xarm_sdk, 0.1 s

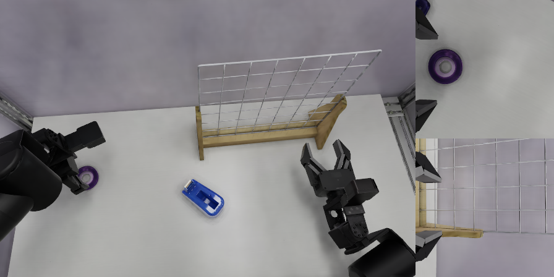R 380 -273 139, 100 0 -9, 0 -100 0, 70. L 401 350 65, 1 -5 -100, -93 -38 1, 85. Camera 161 35 816, 37 -4 -93, -12 -99 0
right.set_servo_cartesian([379.6, -273.2, 139.1, -179.2, -85.0, -0.9])
right.set_gripper_position(556)
left.set_servo_cartesian([401.4, 349.8, 65.0, 179.6, -2.6, -67.8])
left.set_gripper_position(678)

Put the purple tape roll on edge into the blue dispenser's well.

right.set_gripper_position(561)
left.set_servo_cartesian([404.3, 355.1, 66.0, 180.3, -2.2, -67.0])
left.set_gripper_position(681)
